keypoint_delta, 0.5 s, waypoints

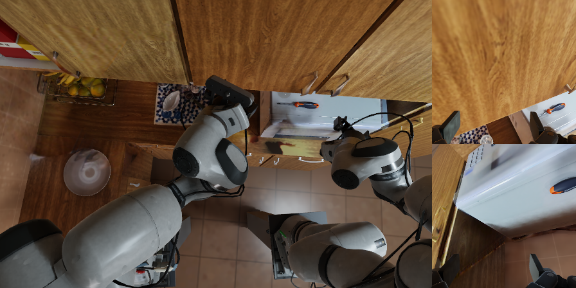R 516 976 261, 46 64 61, -80 0 60, 89. L 68 775 320, 38 58 72, 88 1 -47, 89. Camera 1496, 0 98 19, 100 0 0

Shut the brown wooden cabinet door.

R500500500497500503504501497 L499499496504499497496499502
